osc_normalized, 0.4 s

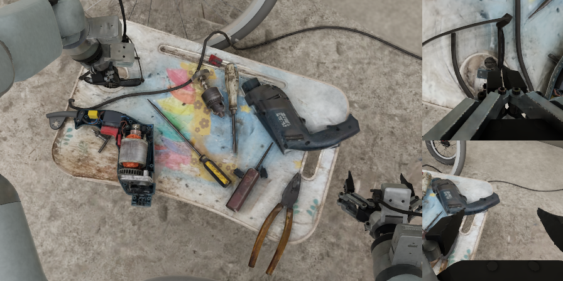R 421 -205 178, 81 14 -57, 17 -99 0, 92. L 539 348 24, 4 -20 -98, -96 -26 1, 5. Camera 115 31 1223, 27 7 -96, 24 -97 0

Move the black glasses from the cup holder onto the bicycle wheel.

[0.000, 0.000, 0.000, 0.000, 0.000, 0.000, -1.00, 0.013, -0.007, 0.245, -0.002, -0.005, 0.001, 1.00]
